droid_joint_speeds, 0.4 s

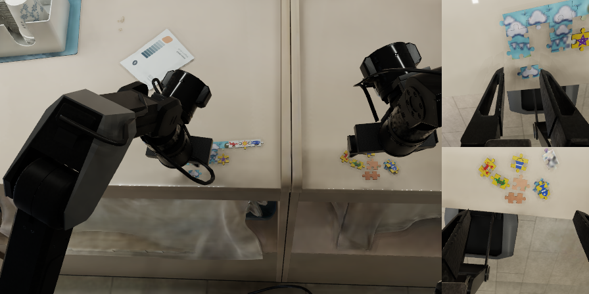R joints 22 133 -92 41 -3 14, 399 -178 88, 20 3 -98, 13 -99 0, 91. L joints -25 142 -89 30 1 -19, 394 150 34, 15 -1 -99, -11 -99 -1, 30. Camera 18 -7 862, 44 11 -89, 7 -99 -8

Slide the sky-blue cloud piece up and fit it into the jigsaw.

[0.00, 0.00, 0.00, 0.00, 0.00, 0.00, 0.00, -0.05, 0.00, 0.14, -0.17, 0.08, -0.52, 0.66]
